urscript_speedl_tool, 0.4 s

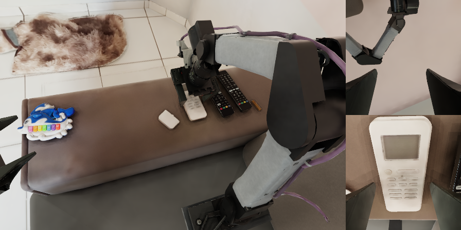R 152 562 343, -5 98 18, 94 -1 33, 79. L -216 388 125, 79 17 59, -56 -20 80, 71. Camera 586, 14 89 44, 99 -16 0

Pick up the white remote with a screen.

speedl(in_tool([0.001, -0.004, 0.000, 0.01, 0.01, 0.00]), a=5) # right
rq_move(21) # right
speedl(in_tool([0.000, 0.000, 0.000, 0.00, 0.00, 0.00]), a=5) # left
rq_move(48) # left
